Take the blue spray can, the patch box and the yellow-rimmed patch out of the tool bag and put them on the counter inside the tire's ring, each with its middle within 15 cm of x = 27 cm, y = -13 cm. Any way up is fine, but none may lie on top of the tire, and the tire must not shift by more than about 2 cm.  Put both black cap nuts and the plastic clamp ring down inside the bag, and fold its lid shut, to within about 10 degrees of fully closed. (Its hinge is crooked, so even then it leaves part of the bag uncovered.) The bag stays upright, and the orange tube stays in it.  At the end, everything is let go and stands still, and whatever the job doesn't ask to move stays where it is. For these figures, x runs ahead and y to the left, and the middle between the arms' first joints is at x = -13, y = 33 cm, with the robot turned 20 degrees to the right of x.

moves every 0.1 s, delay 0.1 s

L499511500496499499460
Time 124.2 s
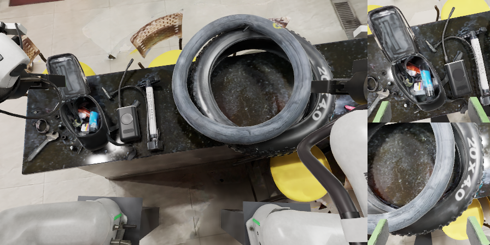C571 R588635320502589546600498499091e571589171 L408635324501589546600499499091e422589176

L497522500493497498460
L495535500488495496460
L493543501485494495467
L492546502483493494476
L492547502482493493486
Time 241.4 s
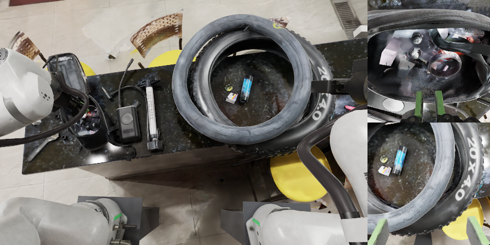C571 R588635320502589546600498499091e571589171 L403699331520598504441508581018e411563238

L462482514492486481500
L459487516491487481500
L456491518490487482500
L454493519489487482500
L453495521489488482500
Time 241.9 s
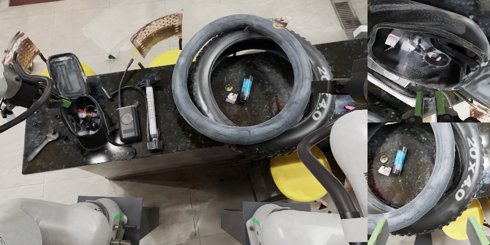C571 R588635320502589546600498499091e571589171 L389689334547588506432532565018e408565245

L453497522489488482500
L453500524489488483500
L454504525488488482500
L457508527488489482500
L458511529488489482500
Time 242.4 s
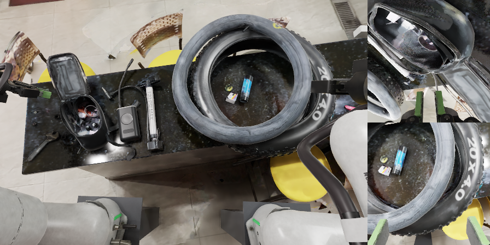C571 R588635320502589546600498499091e571589171 L376684340566575510432553551018e406569263

L460516531488489481500
L463520533488489481500
L467524535487489480500
L470526537487489479500
L473528539487489479500
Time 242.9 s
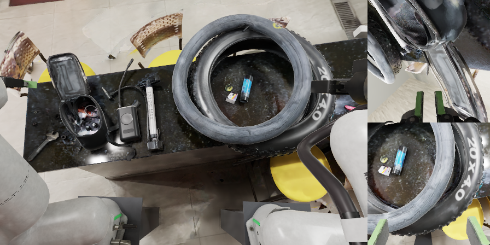C571 R588635320502589546600498499091e571589171 L364685349580558519440572535018e396583283

L475529539487490479500
L482526529489494484500
L485524526490495485500
L488522524490495486500
L489519524490495487500
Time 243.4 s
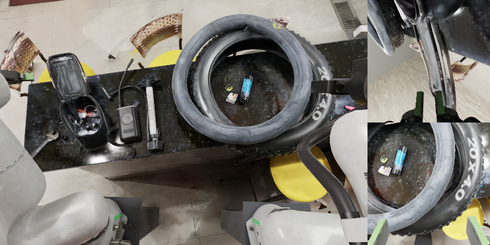C571 R588635320502589546600498499091e571589171 L355691361587540528454586522018e383600293

L492517518491496489500
L498517514492498491500
L504516512493499493500
L507515511494500494500
L509514510494501495500
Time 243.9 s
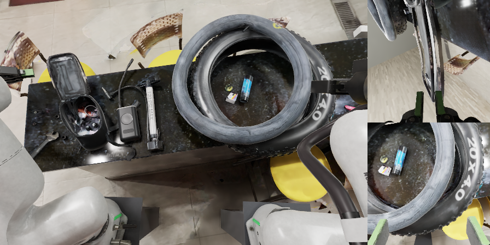C571 R588635320502589546600498499091e571589171 L353693366589534531459590517018e378606294

L509515509494501495500
L508515509494500495500
L508515508494500495500
L506515506494500496500
L505514504495501497500
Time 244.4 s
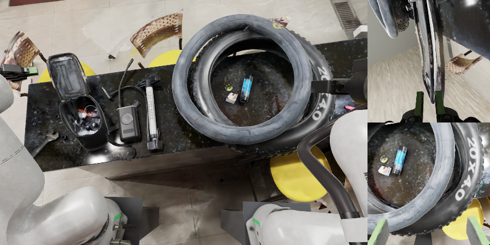C571 R588635320502589546600498499091e571589171 L356695369589531532462591516018e378608295

L503513503495501498500
L503512503495501498500
L503512503495501498500
L503512503495501498500
L502511503496501498500
L501508502497501498500
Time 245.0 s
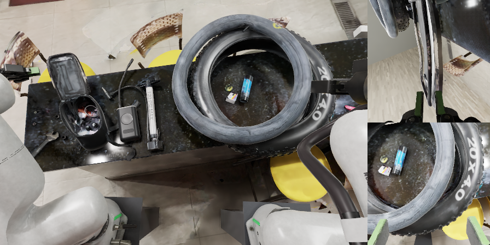C571 R588635320502589546600498499091e571589171 L356696369590531531463592514018e378609296

L500504501
hold
L499497499
L499496499
L500497499
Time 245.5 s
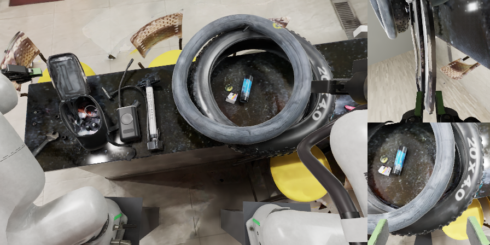C571 R588635320502589546600498499091e571589171 L356698370590531530465593512018e377612297

L501498499
L502499500
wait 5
L505500500500500501532
L509501502500499501532
L518504504500499501529
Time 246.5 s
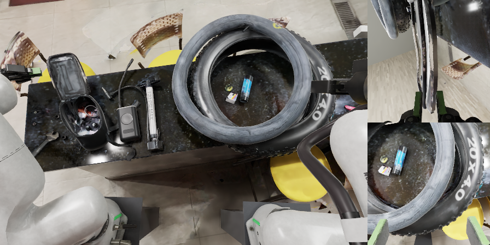C571 R588635320502589546600498499091e571589171 L357698370591530529465593512025e377612297

L525507507500499501520
L529510509500499502512
L530511510
L525510508501498503500
L519508506501498503500
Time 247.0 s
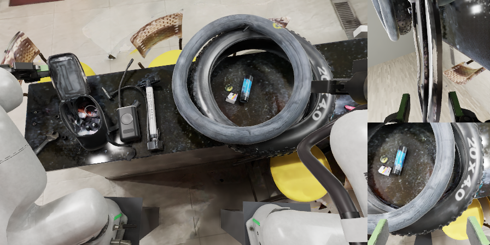C571 R588635320502589546600498499091e571589171 L365700373592529528467594511050e380611299

L512500501506499504500
L506493498511501506500
L504484494517503508500
L503479492521504510500
L505476488524506511500
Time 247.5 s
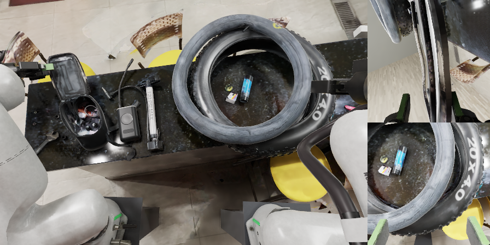C571 R588635320502589546600498499091e571589171 L369698374592528529465591521050e383608298

L506476484525507512500
L507478479525508512500
L508479477525508512500
L509481475525508512500
L509482473525508513500
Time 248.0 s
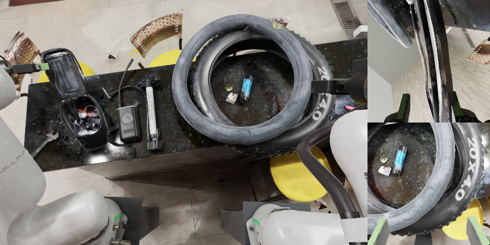C571 R588635320502589546600498499091e571589171 L370688370591527530460574554050e385599293

L509484471525508513500
L508485469525508513500
L508487468525508513500
L508489467526508513500
L508492466526508512500
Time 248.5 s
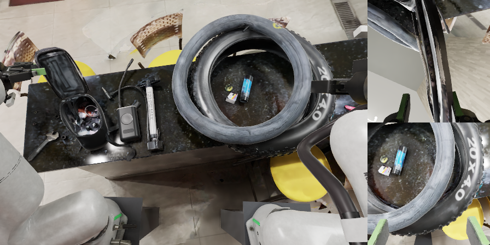C571 R588635320502589546600498499091e571589171 L372681363591528530460552575050e387591288

L508493466526508512500
L507495465526508512500
L507497465526508513500
L507499465526508513500
L507500465526508513500
